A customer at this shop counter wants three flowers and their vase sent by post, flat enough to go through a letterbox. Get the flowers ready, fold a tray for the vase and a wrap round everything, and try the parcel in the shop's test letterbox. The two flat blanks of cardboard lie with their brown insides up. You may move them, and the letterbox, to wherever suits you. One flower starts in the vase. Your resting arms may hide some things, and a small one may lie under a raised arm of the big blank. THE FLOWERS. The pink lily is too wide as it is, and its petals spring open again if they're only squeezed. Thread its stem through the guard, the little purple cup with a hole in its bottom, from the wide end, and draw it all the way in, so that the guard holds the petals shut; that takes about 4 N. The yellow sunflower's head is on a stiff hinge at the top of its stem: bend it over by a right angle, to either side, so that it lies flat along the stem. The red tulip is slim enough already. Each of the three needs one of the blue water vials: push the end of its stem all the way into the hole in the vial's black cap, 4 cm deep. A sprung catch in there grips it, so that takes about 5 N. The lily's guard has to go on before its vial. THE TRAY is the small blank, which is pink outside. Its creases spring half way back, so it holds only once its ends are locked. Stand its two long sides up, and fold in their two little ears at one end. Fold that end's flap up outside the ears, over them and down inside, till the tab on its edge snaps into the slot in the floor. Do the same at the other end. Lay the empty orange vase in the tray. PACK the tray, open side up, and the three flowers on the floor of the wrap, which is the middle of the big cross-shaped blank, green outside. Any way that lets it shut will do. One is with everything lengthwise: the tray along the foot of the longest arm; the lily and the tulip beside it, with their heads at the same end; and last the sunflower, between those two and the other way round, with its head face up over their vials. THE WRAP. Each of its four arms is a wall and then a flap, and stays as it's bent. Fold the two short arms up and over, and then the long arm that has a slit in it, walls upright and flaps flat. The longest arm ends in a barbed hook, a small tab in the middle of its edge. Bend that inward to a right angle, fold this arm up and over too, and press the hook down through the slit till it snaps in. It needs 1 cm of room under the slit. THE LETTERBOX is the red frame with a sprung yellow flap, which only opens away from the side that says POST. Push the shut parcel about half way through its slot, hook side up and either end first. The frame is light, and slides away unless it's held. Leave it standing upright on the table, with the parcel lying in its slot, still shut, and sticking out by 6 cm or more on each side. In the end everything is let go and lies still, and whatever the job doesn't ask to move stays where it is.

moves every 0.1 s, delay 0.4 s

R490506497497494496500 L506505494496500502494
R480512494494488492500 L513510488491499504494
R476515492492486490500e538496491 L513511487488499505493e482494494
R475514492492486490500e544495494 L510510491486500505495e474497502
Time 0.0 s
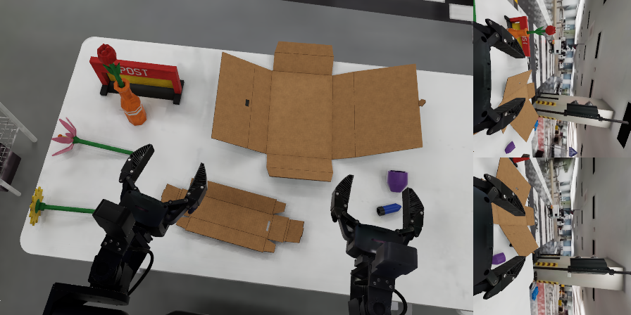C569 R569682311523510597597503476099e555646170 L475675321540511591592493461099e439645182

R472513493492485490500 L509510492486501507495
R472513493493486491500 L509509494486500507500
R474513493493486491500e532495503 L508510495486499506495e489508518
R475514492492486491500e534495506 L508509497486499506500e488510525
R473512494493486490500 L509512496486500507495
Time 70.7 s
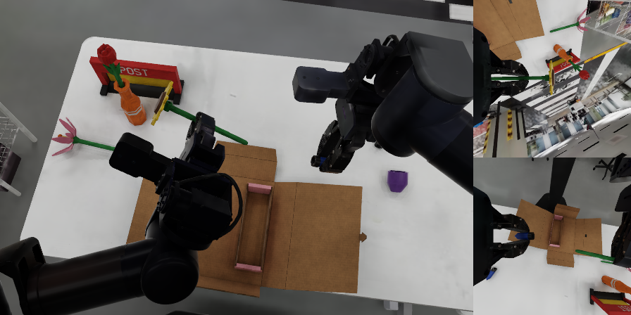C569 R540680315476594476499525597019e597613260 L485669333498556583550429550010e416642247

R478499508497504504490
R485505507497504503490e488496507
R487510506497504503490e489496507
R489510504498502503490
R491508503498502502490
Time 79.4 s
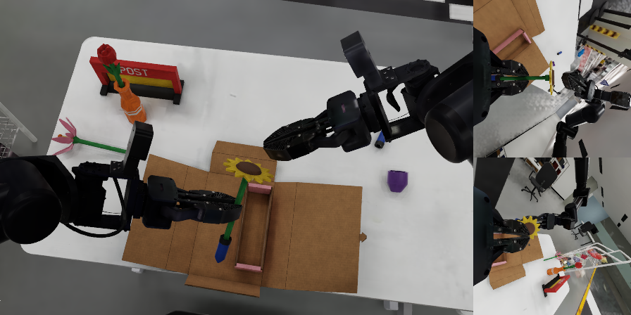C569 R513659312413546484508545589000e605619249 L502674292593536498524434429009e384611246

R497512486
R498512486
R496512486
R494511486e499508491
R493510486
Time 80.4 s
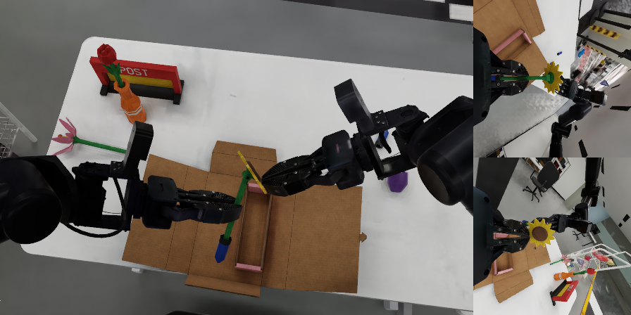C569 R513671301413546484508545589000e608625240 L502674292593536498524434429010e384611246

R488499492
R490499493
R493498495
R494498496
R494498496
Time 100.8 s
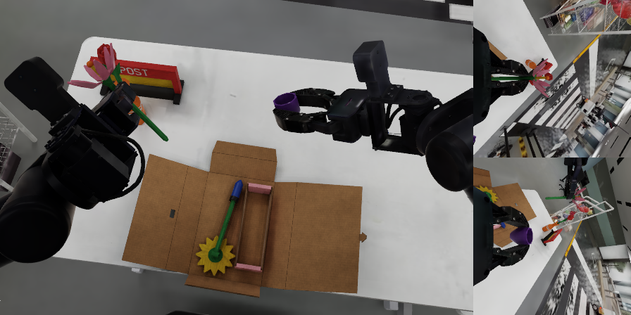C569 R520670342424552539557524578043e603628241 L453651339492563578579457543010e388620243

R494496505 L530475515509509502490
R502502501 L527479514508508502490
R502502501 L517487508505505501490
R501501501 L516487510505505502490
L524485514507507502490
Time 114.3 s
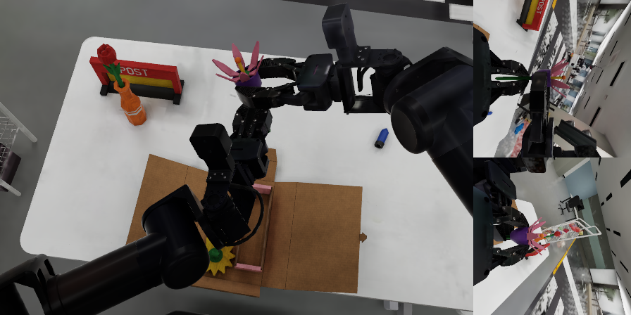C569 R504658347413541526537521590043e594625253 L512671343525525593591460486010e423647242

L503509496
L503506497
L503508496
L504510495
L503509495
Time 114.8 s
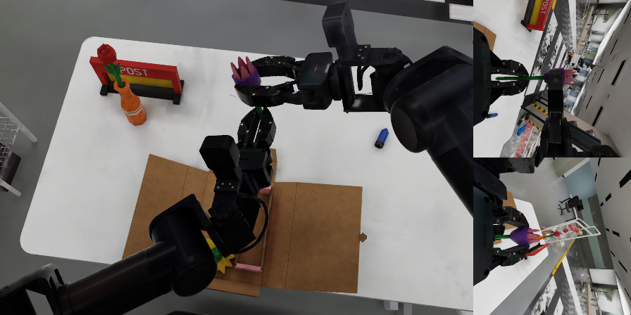C569 R503657347412541526537521591043e594625253 L514676341525526593592462486010e426649239

L503509495
L503508495
L502508495
L502508495
L503508495
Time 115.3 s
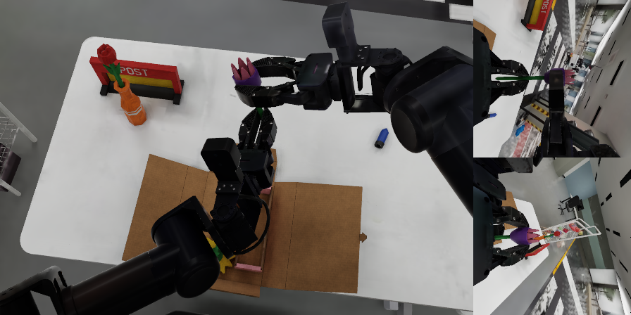C569 R503658347413541526537521590043e594625253 L514677341524525594592462487010e427650239

L502507496
L502507496
L502507496
L502507496
L502507496
L502507496
L502507496
R499499500500500500516 L502507496
R500499500500500500516 L502507496
R500499500500500500514 L502507496
R504506501499501498506
R505507502 L500498501
R504506502 L500498501
R503504501 L500498501
R501503500
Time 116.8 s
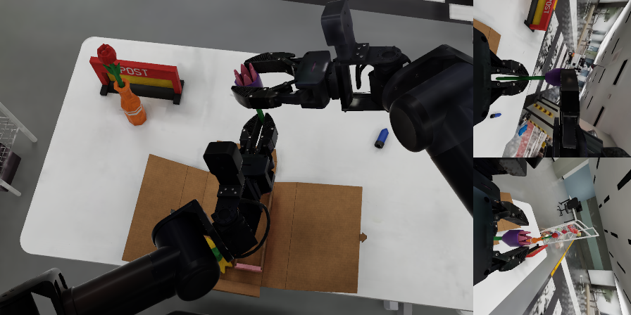C569 R502656346412540525536521591057e593625254 L515680340525527593592463486010e427650238

R514496496
R527489492
R534485491
R529499487501498498500
R526514484501496496500
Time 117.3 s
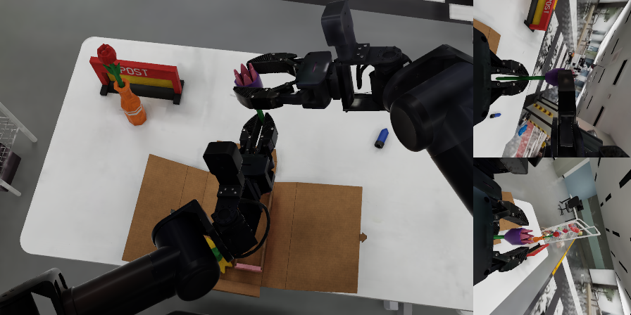C569 R504657346412541525536522591058e595624253 L515680340525527593592463486010e427650238

R524522482501495494500
R515515488500497496500
R514514488500497496500
R519518484501495495500
R525523482501495494500
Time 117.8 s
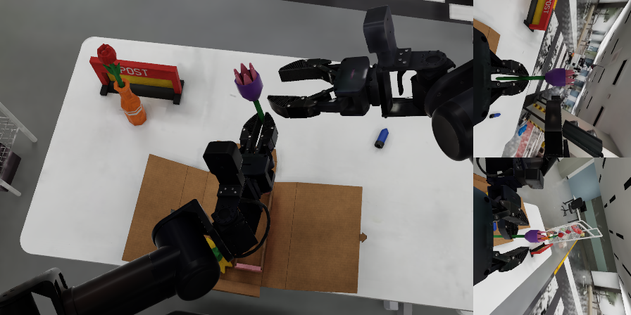C569 R519657341414544523534519592058e604622247 L515679340525527593592463486010e428650238

R515515489500497496500
R516515489500497496493
R521518485501495495493
R527524483501496494495
R516516488500498496500
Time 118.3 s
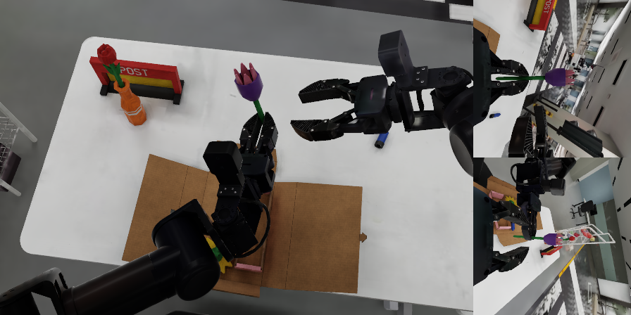C569 R528665334416552518529514594058e609620243 L515679340525527593592463486010e428650238

R516516487500497496495
R520518485501495495495
R526523482500496494500
R516515488499498496500
R516515488500497496500
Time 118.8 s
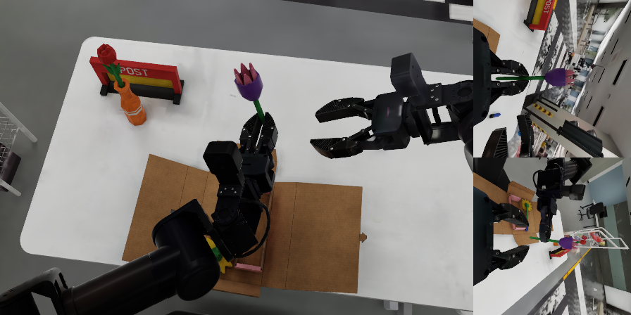C569 R538673328420558514524510596051e613619239 L515679340525527593592463486010e428650238

R520519485501495495500
R527524482500496494500
R517516488500498497500
R517515488500497496492e501503493
R521519485500495495492
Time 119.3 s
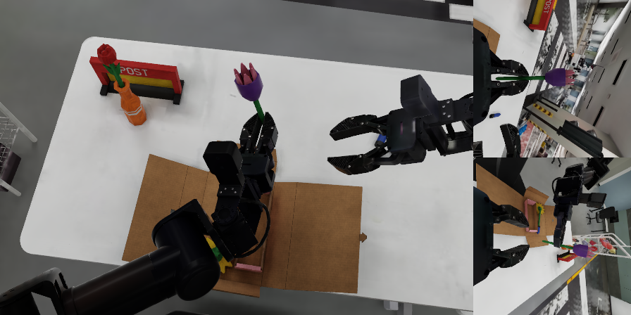C569 R549682321425565509517506598047e616618235 L515679340525527593592463486010e428650238

R525521484501496495494
R517514489500498496500
R517515487500497496500
R521518485501496495500
R527524482500496494500
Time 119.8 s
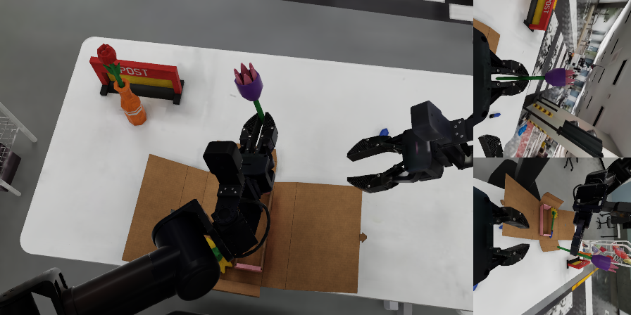C569 R558690315429571505511504599041e618618231 L515679340525527593592463486010e428650238

R516515488500497496500
R516515487500497496500
R522518485501496495500
R527523482500496494500
R517515488500498496500
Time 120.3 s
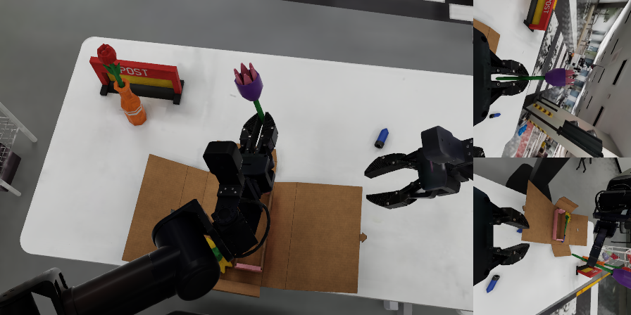C569 R569699309436576502506501600040e620618228 L515679340525527593592463486010e428650238

R499515494
R489517498
R486518498
R492511498
R494508499
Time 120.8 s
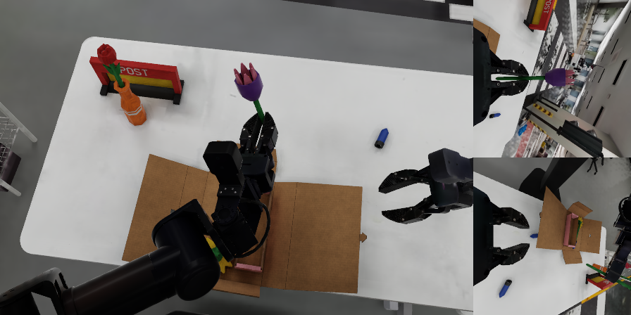C569 R577707303442581501500500600040e620618227 L515679340525527593592463486010e428650238

R494509499
R492510499
R494508498
R495507499
R495507499
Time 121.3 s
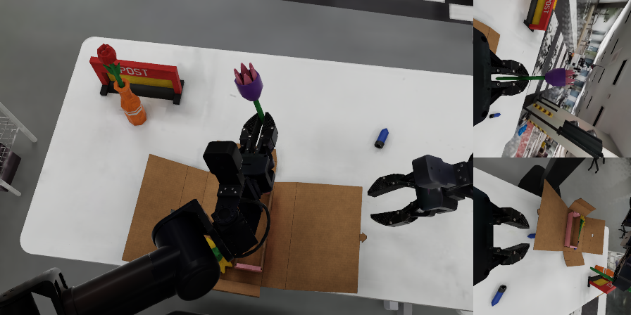C569 R573713303442581500500500600040e618621228 L515679340525527593592463486010e428650238

R494507499
R495506498
R497504498
R499502499
hold
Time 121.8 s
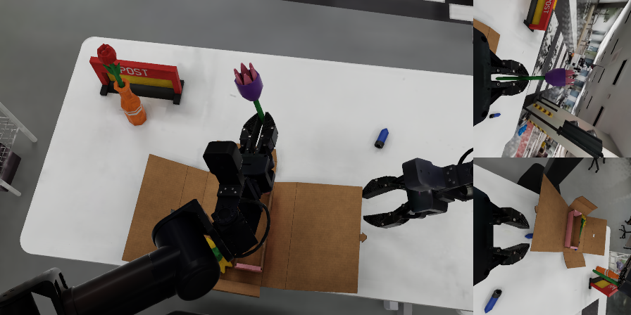C569 R570716303442581500500500600040e616623229 L515679340525527593592463486010e428650238

hold
hold
hold
hold
hold
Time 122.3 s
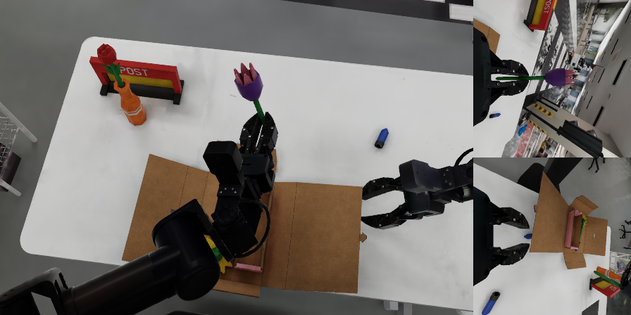C569 R570718303441581500500500600040e615624229 L515679340525527593592463486010e428650238

hold
R491512499499499500494
R483524498499498500494
R480525498
R485521500
R491515501
R493510500
R498504500500500500466
R500501500501500500466
R501500501500500500475
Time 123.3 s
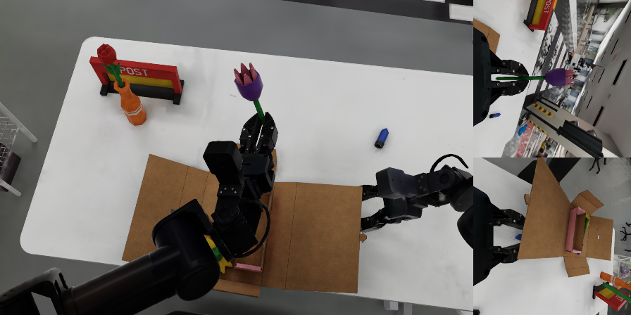C569 R562727302441581498498501600035e609629233 L515679340525527593592463486010e428650238

R501500500500500500483
R501500500500500500483
R501499500500500500483
R508491500
R514484500
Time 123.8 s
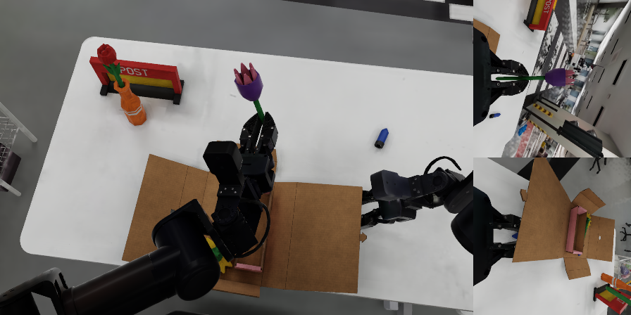C569 R561729302441581498498501600018e607630233 L515679340525527593592463486010e427650238

R518480501 L493492501496497495490
R516478502 L487484503491494490490
R522477502 L486482504491495490490
R527476502 L488485503493496491490
R530476501 L488488502493495492490
R519483502 L493492500495497495490
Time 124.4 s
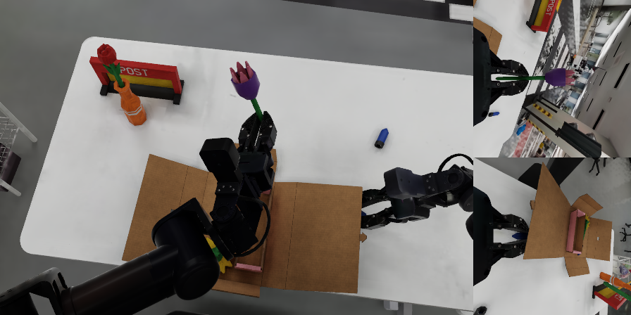C569 R567724301441581498498501600018e611627231 L514678340523530592590458491010e427650238

R508477503 L493491501496498495490
R501467502 L490491501493496494490
R502461503 L488487502493495493490
R500476502 L493491502496498495490
R486484508499503504490 L492492502496498495490
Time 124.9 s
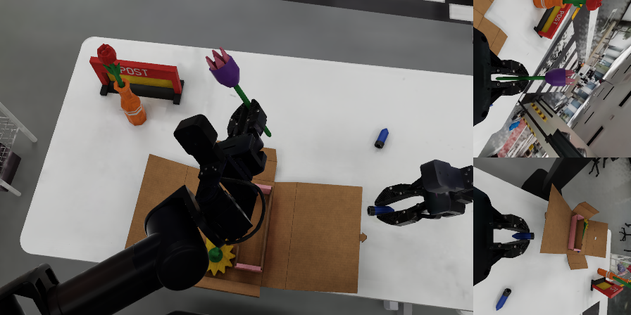C569 R578714301442581498498501600018e618621228 L509671342522538590583444503010e424649238

R474485512497506508490 L490491501493496494490
R468482515497507509490 L489486502493495492490
R469482516497507508490 L489485503493495492490
R468482517497507509490e492510504 L488486503493495492490
R468482516497506509490e491511505 L489485503494496492490e502501498
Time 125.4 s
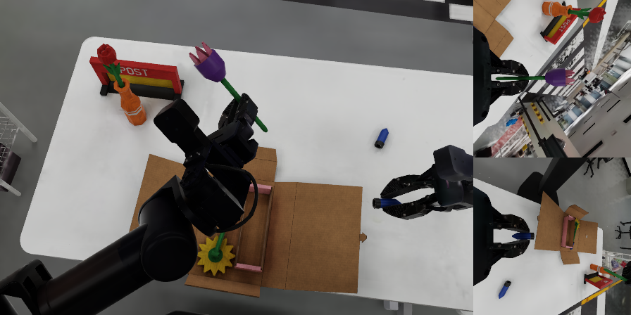C569 R575702302439579499502503600018e622616226 L504666342521546587576437515010e422648238

R468482514497507509490 L494490502497498495490e503502498
R469482515497507509490 L498497500
R469483515497506509490 L500502499
R469483515497507508490
R469481516497507508490
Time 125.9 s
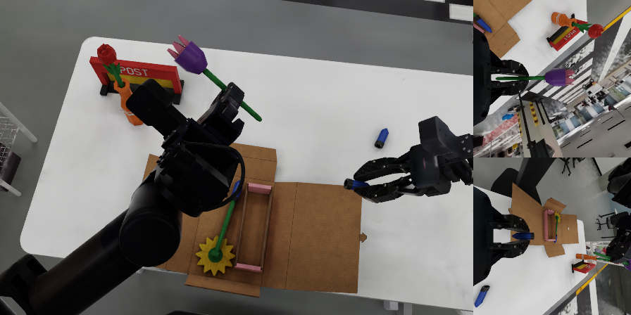C569 R559694309427569502514511598019e618620228 L499659344521553582565430529010e422648239

R469481515497506509490
R469481515497507509490
R470481516497507509490
R472483513497506508490
R482489508498504505490
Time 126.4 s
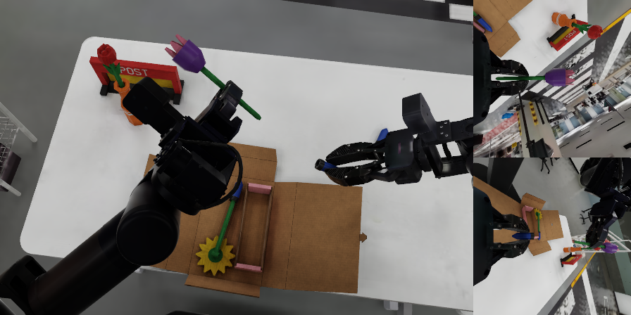C569 R544686316419557508524521595019e614623231 L498659344521553582564429529010e422648238

R485491507499503504490
R485491508498504505490
R485491506498503505490
R489493505499502503490
R490493505499502503490
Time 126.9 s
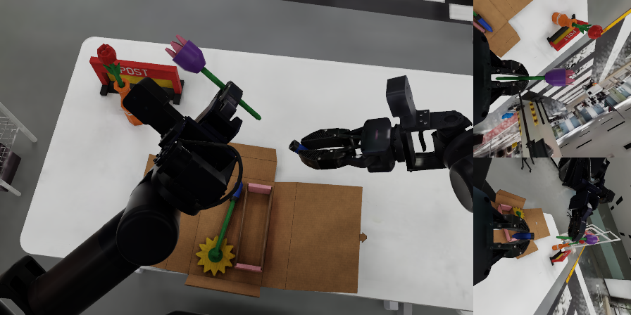C569 R531679323413547514531529590019e610627234 L498659344521553582564429529010e422648238

R491493504499502503490
R493495504
R493495503500501502490
R493495504500502502490e494506500
R494495504499502502490e494506500
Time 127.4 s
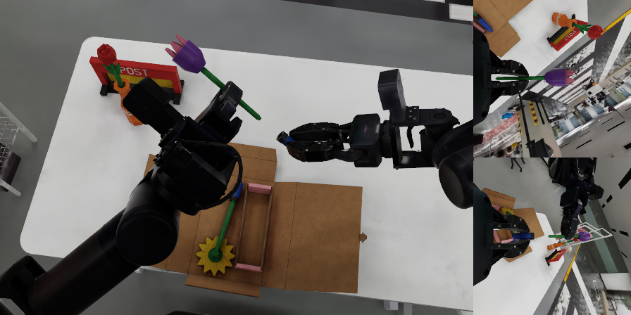C569 R525676325411543517533534588019e607629235 L498659344521553582564429529010e422648238

R496496502
R499497501
hold
hold
hold
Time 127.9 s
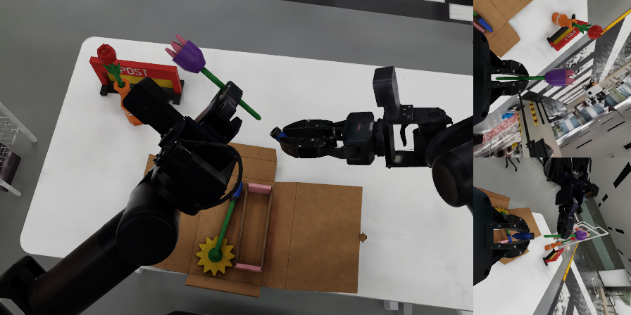C569 R522674326411541518534536587019e605630236 L498659344521553582564429529010e423648238

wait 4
L506503496
L512506493499500500490
L515509491
L514508492
L511507493
L510507494
L509507494
